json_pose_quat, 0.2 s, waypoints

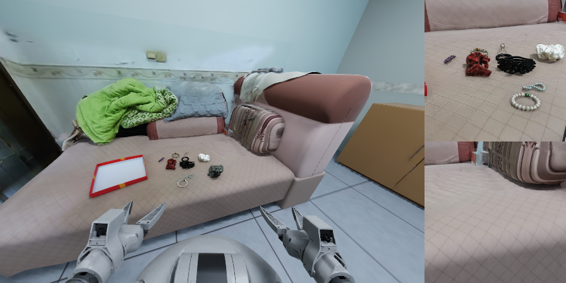R 335 -263 127, 93 -1 -38, 0 -100 1, 119. L 335 252 139, 93 -1 -36, -1 -100 1, 119. Base. Camera 35 22 592, 88 -2 -48, 0 -100 4
{"right": {"position": [0.335, -0.263, 0.127], "rotation": [0.006, 0.830, 0.004, 0.558], "gripper": 0.119}, "left": {"position": [0.335, 0.252, 0.139], "rotation": [0.006, 0.825, -0.002, 0.565], "gripper": 0.119}, "base": [0.000, 0.000, 0.000]}

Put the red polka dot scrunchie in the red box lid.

{"right": {"position": [0.334, -0.263, 0.126]}, "base": [0.020, -0.003, -0.012]}
